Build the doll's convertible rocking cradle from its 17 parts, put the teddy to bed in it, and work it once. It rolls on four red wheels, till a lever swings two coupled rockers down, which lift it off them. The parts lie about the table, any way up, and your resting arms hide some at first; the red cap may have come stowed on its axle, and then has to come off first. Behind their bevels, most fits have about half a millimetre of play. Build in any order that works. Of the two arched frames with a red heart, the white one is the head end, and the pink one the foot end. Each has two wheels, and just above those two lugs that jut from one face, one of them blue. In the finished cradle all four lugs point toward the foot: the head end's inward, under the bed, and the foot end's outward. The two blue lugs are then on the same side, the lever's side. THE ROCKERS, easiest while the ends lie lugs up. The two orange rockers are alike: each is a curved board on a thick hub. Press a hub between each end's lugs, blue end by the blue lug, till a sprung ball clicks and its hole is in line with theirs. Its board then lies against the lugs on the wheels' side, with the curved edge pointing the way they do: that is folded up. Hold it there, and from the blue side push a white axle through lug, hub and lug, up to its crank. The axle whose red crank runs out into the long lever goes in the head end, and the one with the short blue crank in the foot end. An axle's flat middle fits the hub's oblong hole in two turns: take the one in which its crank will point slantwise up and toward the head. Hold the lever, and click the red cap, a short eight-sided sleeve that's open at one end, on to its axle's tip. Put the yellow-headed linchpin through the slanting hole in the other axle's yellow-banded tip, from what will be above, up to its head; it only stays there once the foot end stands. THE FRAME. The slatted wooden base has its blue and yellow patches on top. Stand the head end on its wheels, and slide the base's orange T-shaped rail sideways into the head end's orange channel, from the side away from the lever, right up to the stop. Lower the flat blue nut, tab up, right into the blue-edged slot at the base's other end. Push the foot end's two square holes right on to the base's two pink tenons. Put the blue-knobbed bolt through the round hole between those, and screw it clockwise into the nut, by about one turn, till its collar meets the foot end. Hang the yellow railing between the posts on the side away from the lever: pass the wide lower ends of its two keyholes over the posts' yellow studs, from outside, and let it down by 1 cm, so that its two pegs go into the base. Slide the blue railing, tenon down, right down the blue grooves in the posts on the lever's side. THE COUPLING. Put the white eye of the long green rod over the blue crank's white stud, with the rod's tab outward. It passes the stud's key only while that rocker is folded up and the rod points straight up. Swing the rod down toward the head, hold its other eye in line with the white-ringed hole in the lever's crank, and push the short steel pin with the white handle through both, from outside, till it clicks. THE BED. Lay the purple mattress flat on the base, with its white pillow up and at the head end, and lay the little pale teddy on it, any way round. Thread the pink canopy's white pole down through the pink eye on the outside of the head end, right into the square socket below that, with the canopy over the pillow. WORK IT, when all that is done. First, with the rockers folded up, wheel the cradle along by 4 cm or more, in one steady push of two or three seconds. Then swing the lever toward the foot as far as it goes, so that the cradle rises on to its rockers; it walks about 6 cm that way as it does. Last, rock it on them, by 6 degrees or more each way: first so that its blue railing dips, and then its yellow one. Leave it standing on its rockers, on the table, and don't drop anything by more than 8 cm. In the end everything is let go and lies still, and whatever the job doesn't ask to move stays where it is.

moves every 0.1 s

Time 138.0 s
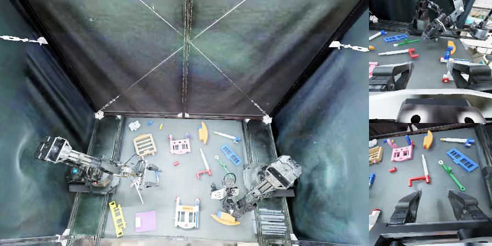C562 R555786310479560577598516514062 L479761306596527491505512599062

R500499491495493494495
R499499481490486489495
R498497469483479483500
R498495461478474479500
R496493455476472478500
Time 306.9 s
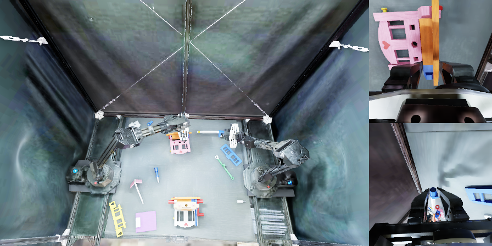C562 R569794390466572561499565424018 L506789381499600508509508401028

R470497497528489495490
R478497497518494496490
R481498498509498498490
R488500500503501499490
R490499502
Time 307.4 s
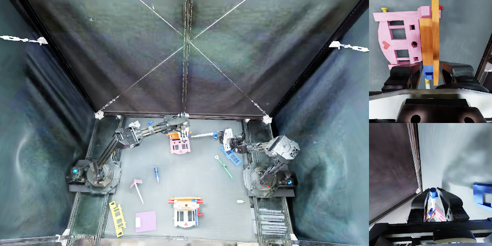C562 R561794388464561571508578438018 L506789381499600508509508401028

R492497504
R495496504
R496496504
R496496504
R496496504
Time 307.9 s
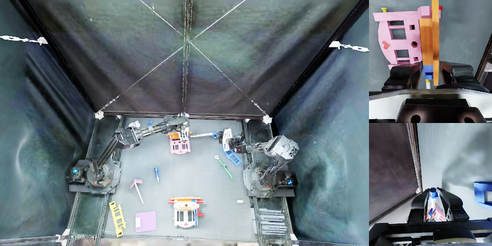C562 R560794388465560571507578438018 L506789381499600508509508401028

R496496504
R497497503
R498498502
hold
hold
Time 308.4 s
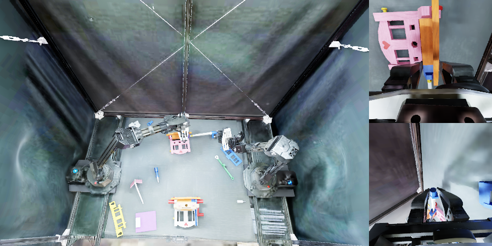C562 R559793389464559572507579439018 L506789381499600508509508401028

hold
hold
R498500499499501501490
R497500498499502503490
R497500498499502503490
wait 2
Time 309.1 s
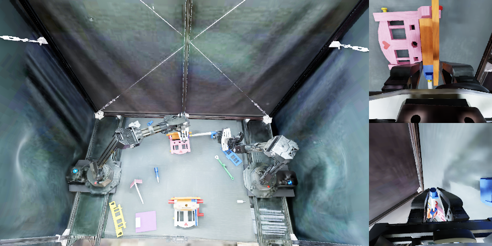C562 R558793389464559572505579438018 L506789381499600508509508401028

hold
hold
hold
R499500500
R498500499
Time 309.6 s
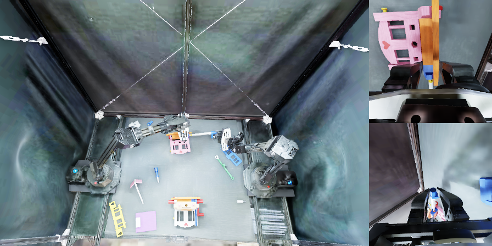C562 R558793389464559572504578438018 L506789381499600508509508401028

R495500499
R495500499
R495500500
R495500500
R494500499
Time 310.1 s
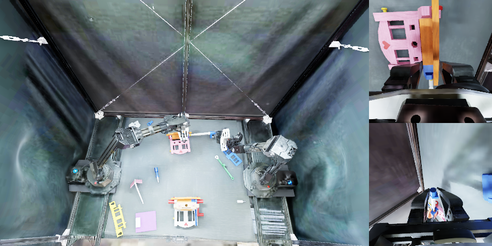C562 R557793388464559572503578438018 L506789381499600508509508401028

R494499499
R495499499
R495499499
R496500500
R497500500
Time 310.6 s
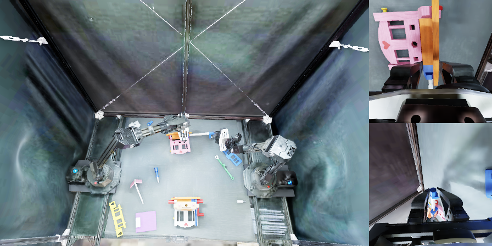C562 R555793388464559572503578438018 L506789381499600508509508401028

hold
hold
hold
hold
hold
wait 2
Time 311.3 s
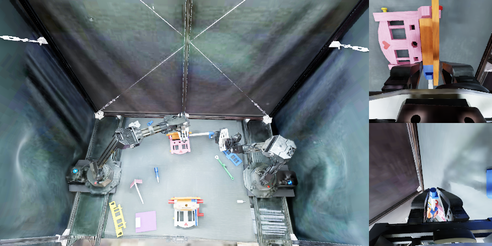C562 R554793388464559572504578438018 L506789381499600508509508401028

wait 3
R499499500
R499500499
R498500499
R497500499
R496499500
R496499499
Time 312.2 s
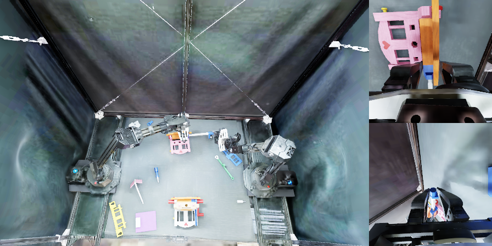C562 R553793388464559572504578438018 L506789381499600508509508401028

R496499499
R496501499
R496500499
R496500500
R496499500
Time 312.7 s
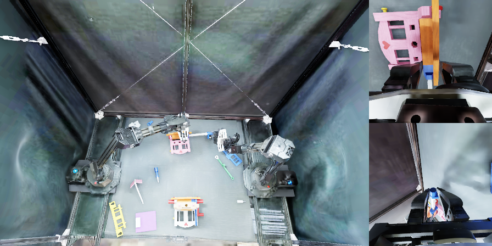C562 R552793387464559572504578438018 L506789381499600508509508401028

R497499500
hold
hold
hold
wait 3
R497499500
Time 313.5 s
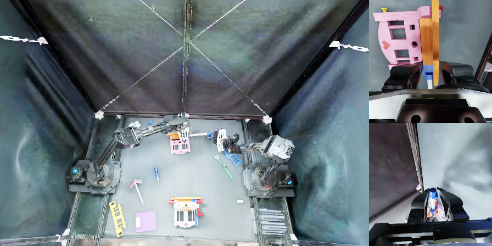C562 R551793387464559572504578438018 L506789381499600508509508401028

R494500500
R491500499
R490500499
R491500499
R492500499
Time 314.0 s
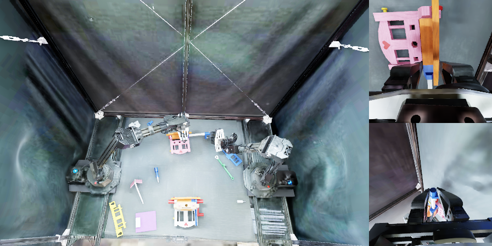C562 R548793387464559572504578438018 L506789381499600508509508401028

R492500499
R491499499
R491500498
R491499499
R490499499
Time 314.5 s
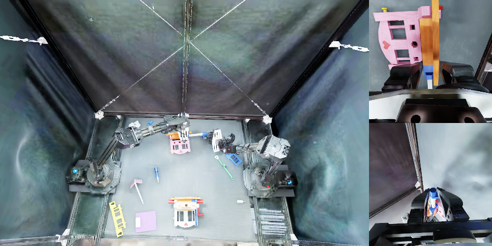C562 R544793386464559572504578438018 L506789381499600508509508401028

R491500499
R493499499
R494499499
R494499499
R494499499
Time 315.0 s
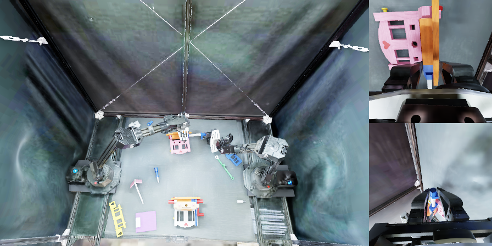C562 R541793386464559572504578438018 L506789381499600508509508401028

R495499500
R495499500
R494499500
R496499500
R496499500
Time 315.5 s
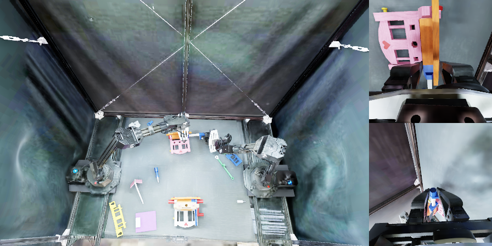C562 R539793386464559572504578438018 L506789381499600508509508401028

R496499500
R495499499
R495498500
R495499499
R495499500
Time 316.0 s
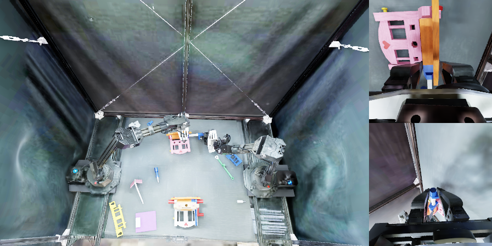C562 R537793385464559572504578438018 L506789381499600508509508401028

R495499500
R496499500
R497499500
hold
hold
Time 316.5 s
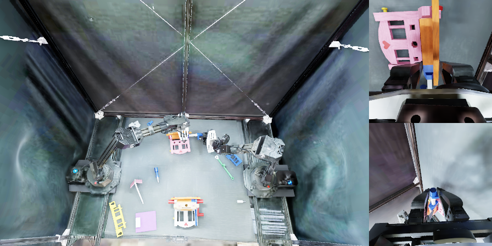C562 R535793385464559572504578438018 L506789381499600508509508401028

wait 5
R497499500
R494499500
R494500499
R492499498
R492499498
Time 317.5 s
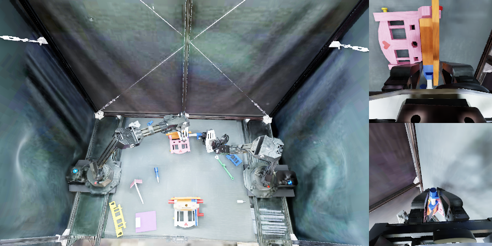C562 R535793386465559573504578438018 L505789382499600508510509401028

R491499498
R492499497
R492499497
R492499498
R493499498
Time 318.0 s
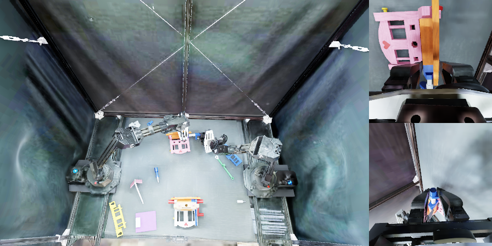C562 R532793385465559573504578438018 L506789381499600508510508401028

R492499498
R494499498
R494499498
R494499498
R494499499
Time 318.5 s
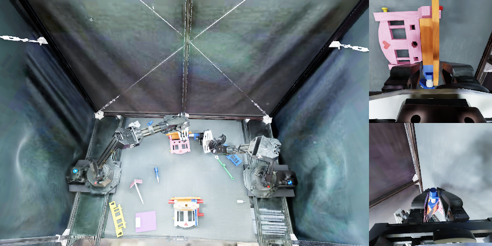C562 R530793385465559572504578438018 L506789381499600508510508401028

R494499499
R495499499
R497499499
R498499499
R498499500
R498499499
R498499499
hold
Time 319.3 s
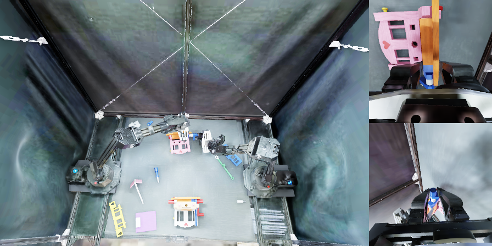C562 R528793384465559572504578438018 L506789381499600508509508401028

hold
R496499499
R494500499
R494499499
R493499498
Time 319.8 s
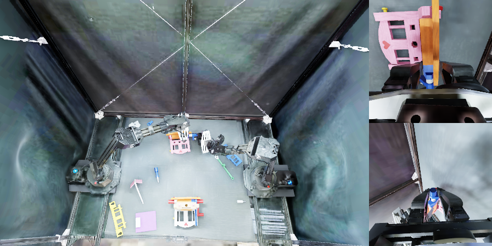C562 R527793384464559572504578438018 L506789381499600508509508401028

R495499499
R495500499
R494500499
R494499499
R494499499
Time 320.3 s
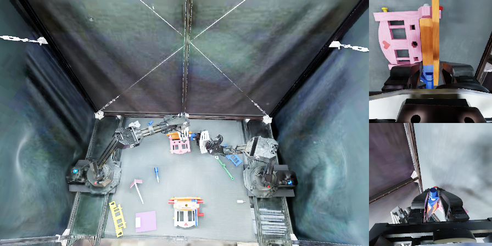C562 R525793384464559572504578438018 L506789381499600508509508401028

R497499500
R496499499
R496499499
R494499499
R495499500
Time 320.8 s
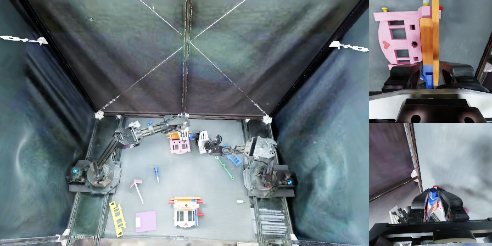C562 R523793384464559572504578438018 L506789381499600508509508401028

R495499499
R495499499
R495499499
R496499500
R498499500
